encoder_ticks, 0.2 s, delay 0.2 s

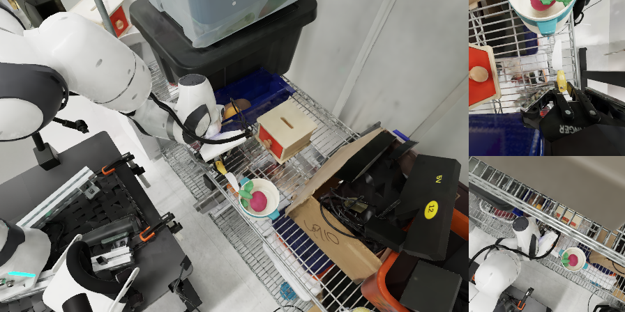R joints -7 43 6 -113 -38 153 -54, 593 -31 20, 3 -22 -98, -100 8 -5, 28. Camera 367 -444 855, 30 42 -86, 81 -58 0
1963,2537,2117,766,1620,3789,1438,28

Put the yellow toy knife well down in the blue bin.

1959,2548,2119,775,1623,3788,1432,43
